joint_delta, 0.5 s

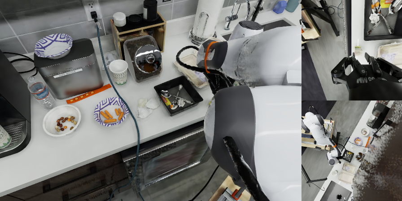R joints -20 13 -35 -120 11 132 50, 335 -465 85, -1 0 -100, 93 -38 -1, 45. Camera 166 107 758, 42 -41 -81, -69 -72 0

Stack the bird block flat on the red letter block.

R472538520594513440285500
